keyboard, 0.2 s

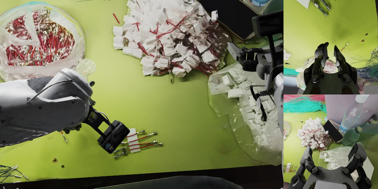R 244 812 307, -20 54 82, 97 -1 24, 121. L -146 970 152, 1 100 0, -63 1 -78, 16. Camera 1007, 0 98 22, 100 0 0

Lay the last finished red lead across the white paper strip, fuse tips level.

L> a31 w17 e19
